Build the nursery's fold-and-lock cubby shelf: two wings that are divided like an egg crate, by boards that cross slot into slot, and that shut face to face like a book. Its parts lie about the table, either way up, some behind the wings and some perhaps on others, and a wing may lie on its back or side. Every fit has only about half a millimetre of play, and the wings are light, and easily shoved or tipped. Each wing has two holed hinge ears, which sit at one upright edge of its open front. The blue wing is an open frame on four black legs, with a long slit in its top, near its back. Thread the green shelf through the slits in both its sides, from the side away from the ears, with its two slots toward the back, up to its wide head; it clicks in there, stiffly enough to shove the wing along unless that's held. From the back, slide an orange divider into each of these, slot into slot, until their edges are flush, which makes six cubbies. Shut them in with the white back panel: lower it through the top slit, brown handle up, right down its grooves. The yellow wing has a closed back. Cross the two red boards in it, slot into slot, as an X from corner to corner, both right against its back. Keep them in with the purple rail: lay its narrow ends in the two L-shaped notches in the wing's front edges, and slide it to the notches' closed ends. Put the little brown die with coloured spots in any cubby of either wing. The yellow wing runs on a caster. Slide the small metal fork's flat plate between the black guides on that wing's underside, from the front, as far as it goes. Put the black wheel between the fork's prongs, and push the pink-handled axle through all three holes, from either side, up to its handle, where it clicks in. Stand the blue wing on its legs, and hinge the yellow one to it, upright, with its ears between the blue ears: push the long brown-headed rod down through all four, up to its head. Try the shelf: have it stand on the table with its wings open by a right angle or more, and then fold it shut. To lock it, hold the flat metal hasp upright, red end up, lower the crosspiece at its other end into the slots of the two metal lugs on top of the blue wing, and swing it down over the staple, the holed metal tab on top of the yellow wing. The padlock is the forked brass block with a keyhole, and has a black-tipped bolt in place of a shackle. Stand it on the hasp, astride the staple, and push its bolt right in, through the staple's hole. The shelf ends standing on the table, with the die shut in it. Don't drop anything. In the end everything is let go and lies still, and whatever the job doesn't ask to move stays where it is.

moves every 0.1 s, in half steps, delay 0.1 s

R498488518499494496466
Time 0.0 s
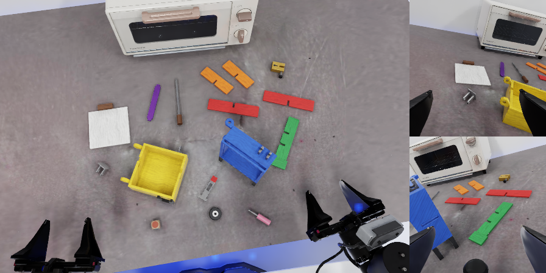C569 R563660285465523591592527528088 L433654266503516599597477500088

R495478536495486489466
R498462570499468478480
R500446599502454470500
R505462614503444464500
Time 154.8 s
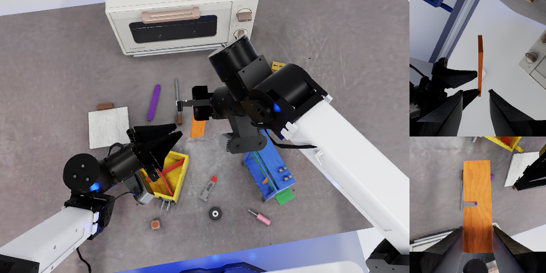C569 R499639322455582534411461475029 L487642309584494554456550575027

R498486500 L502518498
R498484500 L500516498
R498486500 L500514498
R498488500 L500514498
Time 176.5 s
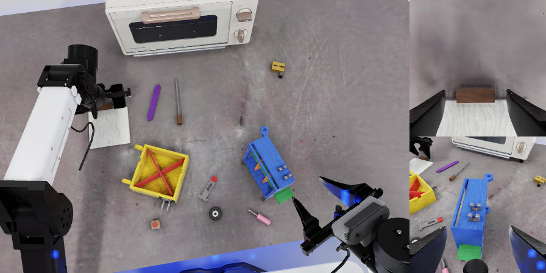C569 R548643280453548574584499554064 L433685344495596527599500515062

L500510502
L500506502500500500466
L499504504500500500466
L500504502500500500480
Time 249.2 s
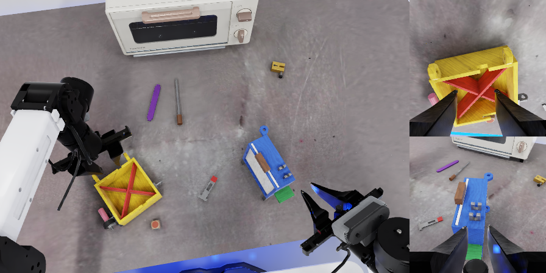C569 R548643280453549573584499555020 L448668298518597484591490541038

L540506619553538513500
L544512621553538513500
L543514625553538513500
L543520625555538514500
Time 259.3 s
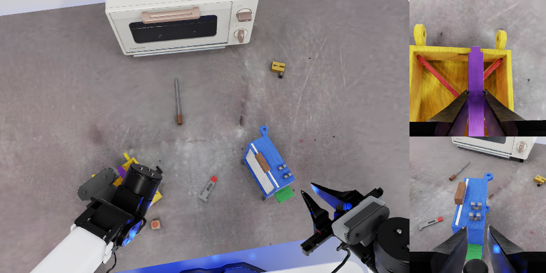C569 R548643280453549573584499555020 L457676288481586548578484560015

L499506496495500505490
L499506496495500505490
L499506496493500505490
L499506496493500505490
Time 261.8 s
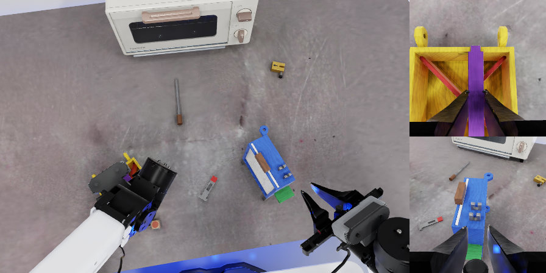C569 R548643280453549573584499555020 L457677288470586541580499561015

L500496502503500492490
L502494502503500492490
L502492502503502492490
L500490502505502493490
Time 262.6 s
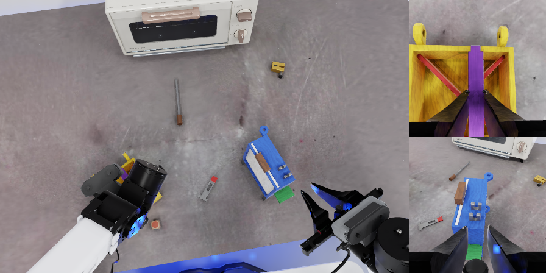C569 R548643280453549573584499555020 L457677288478588543579490561015

L501490506505502493490
L501490506505502493490
L501490506507502493490
L501490506507502493490
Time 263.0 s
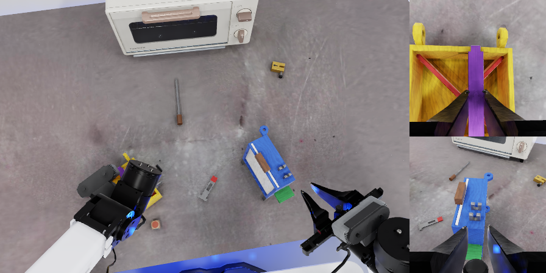C569 R548643280453549573584499555020 L457676288482588544578485560015

L501488506507502493490
L501488506505502493490
L501492506506500497490
L501496506508500499490
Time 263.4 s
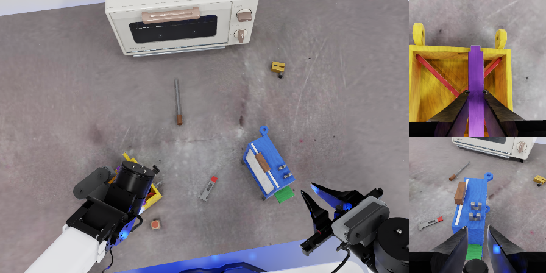C569 R548643280453549573584499555020 L457676288486587546578481560015

L503496505508500501490
L503496505508500503490
L503494505506500503490
L504494503
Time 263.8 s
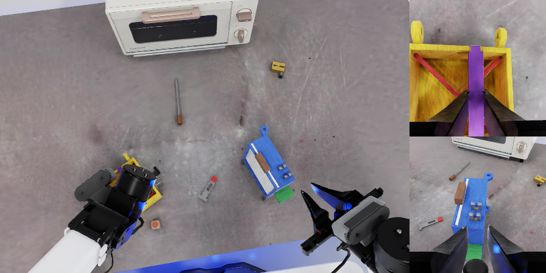C569 R548643280453549573584499555020 L457677288486586548578480559015

L504494503
L504496503500500498490
L504496503
L504496503499500496490
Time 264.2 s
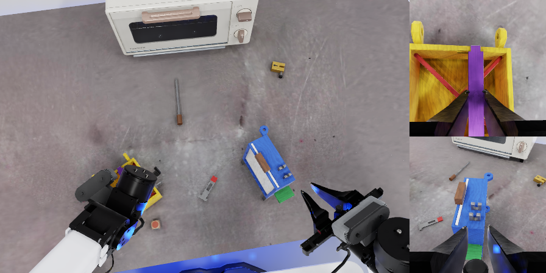C569 R548643280453549573584499555020 L457677288485586549578480559015

L504496503
L504496501499502496490
L504496503499502496490
L504496503497502495490
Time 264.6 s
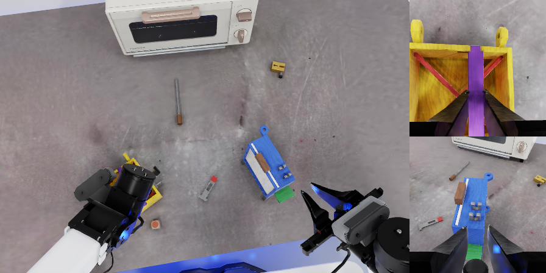C569 R548643280453549573584499555020 L457677288487587547578480560015

L502496500
L498498500
hold
L498500500500500502490
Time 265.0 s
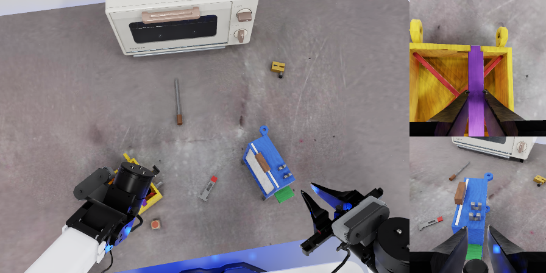C569 R548643280453549573584499555020 L457677287488588546577479560015

L498500500497500504490
L498500500497500506490
L498498500497500508490
L496498499497500508490
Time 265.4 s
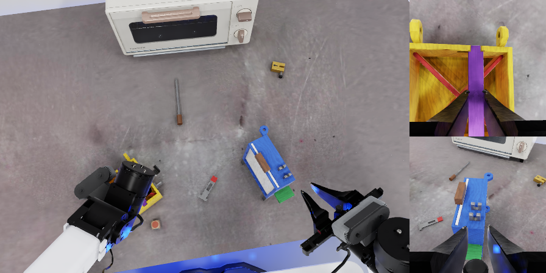C569 R548643280453549573584499555020 L457677288487588545578481560015

L496500499497500506490
L498500500497500506490
L498500500497500508490
L496498499497500508490
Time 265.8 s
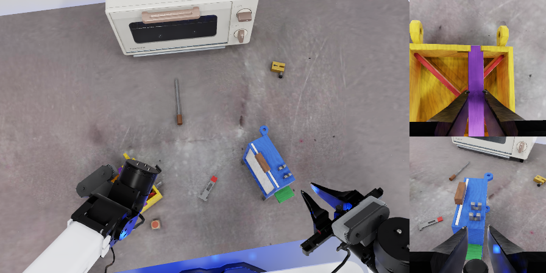C569 R548643280453549573584499555020 L457677288484589543578485560015

L496498499497500506490
L496500499497500506490
L496500499497500508490
L496498499497500508490
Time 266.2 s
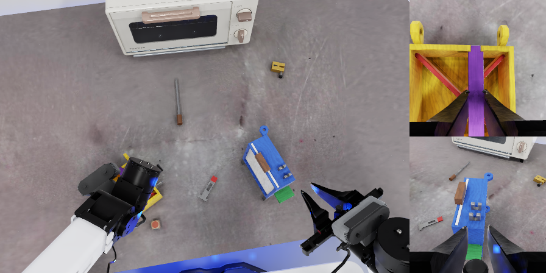C569 R548643280453549573584499555020 L457677288482589541579488560015

L496498499497500508490
L496498499497500508490
L496500499497500508490
L496500499497500506490
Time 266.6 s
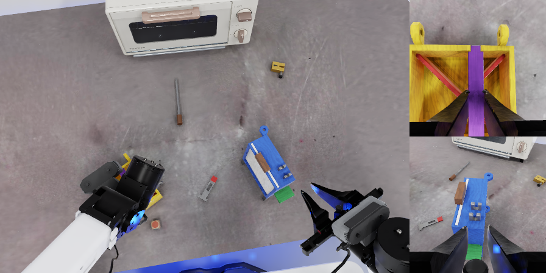C569 R548643280453549573584499555020 L457677288479590539579492561015

L496500499497500506490
L496498499497500508490
L496498499497498508490
L498500500497498508490
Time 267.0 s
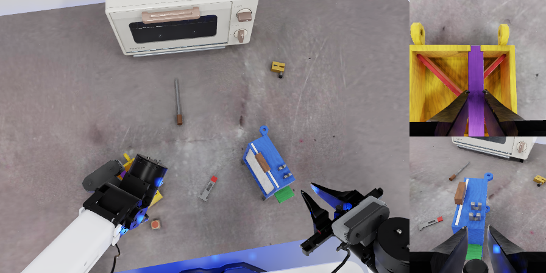C569 R548643280453549573584499555020 L457677288477590537579495560015

L498504502497500506490
L498506502497500506490
L498504502
hold
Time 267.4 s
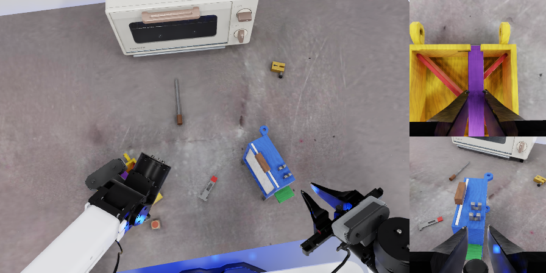C569 R548643280453549573584499555020 L457678288475590535579498561015

hold
hold
hold
L498502502
L494502497
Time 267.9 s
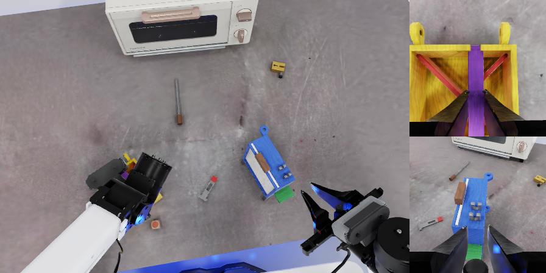C569 R548643280453549573584499555020 L457678288474590535579499561015

L489500492
L485500490
L483500490
L485500492
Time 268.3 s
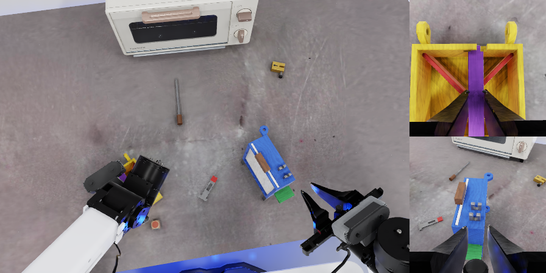C569 R548643280453549573584499555020 L456678286474590535579499561015

L489500494
L492500497
L496500499
hold
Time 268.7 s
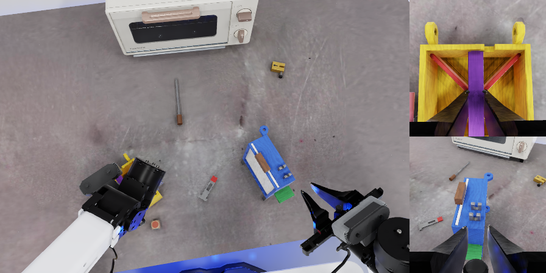C569 R548643280453549573584499555020 L454678285473590535579499561015

hold
hold
hold
hold
hold
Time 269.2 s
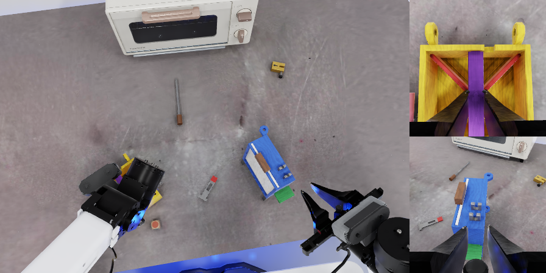C569 R548643280453549573584499555020 L454678285474590535579499561015

hold
L498502500498500500514
L498500500498500500512
L500500500498500498508
L504500501
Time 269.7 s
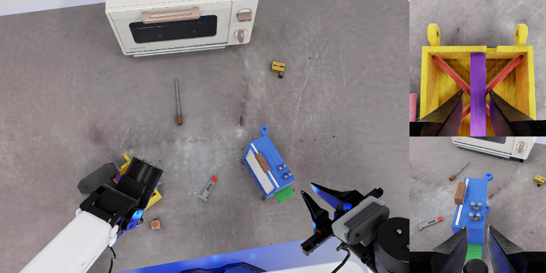C569 R548643280453549573584499555020 L453678285473590535579500561026

L504500501
hold
L509484493
L514468486502500502500
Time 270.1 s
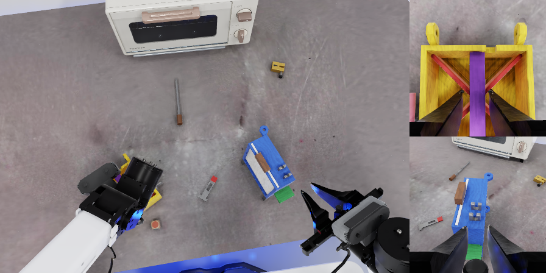C569 R548643280453549573584499555020 L454678285474590534579500561026

L524448471498506500500
L528438461492508499500
L537452449477524493515
L549476434461538487515
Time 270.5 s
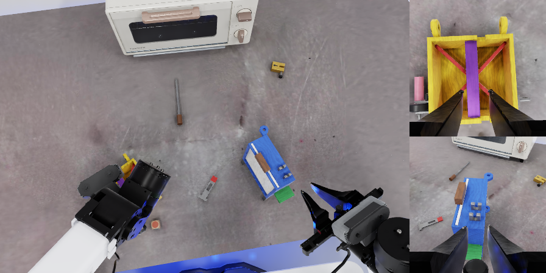C569 R548643280453549573584499555020 L459668281478591534583500556030

L550504432456546484508
L549522438454548482500
L539544451462542485500
L533556462468538485500
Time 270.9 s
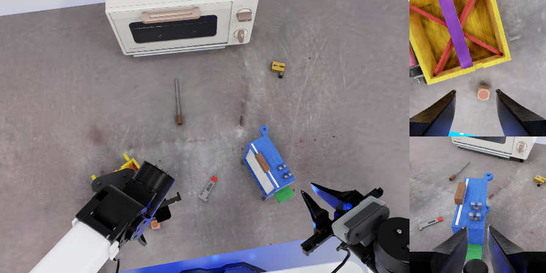C569 R548643280453549573584499555020 L468669270494599512595502532041

L521552479481524491500
L513542492491514493500
L506522501499506496500
L504508501
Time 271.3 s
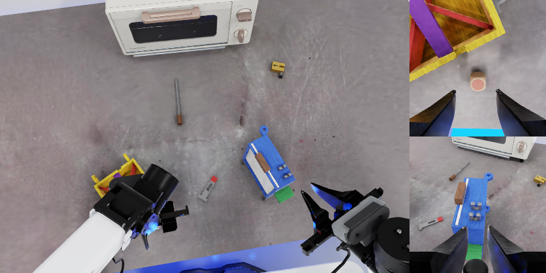C569 R548643280453549573584499555020 L471678265499600500598501518041

hold
hold
hold
L502514498
L502524498
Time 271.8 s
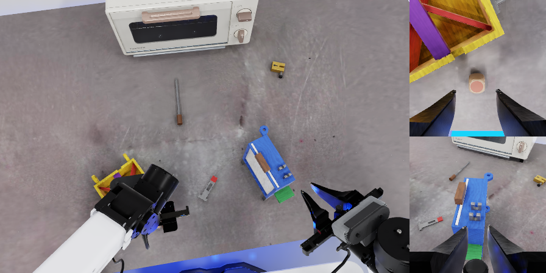C569 R548643280453549573584499555020 L471679266500600500599500517041

L502520500498498500500
L504516501
L504516501
L502518500
